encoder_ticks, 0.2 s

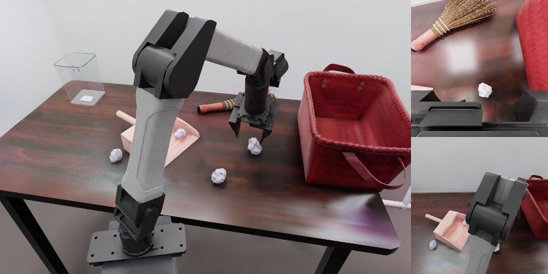R joints -51 111 83 -43 -10 -21, 263 -302 59, 34 -14 -93, -47 -88 -4, 67. Camera -345 -101 550, 78 -10 -62, -12 -99 0
1468,3308,2994,1556,1932,1808,67

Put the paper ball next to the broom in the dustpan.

1465,3311,2995,1577,1945,1802,67
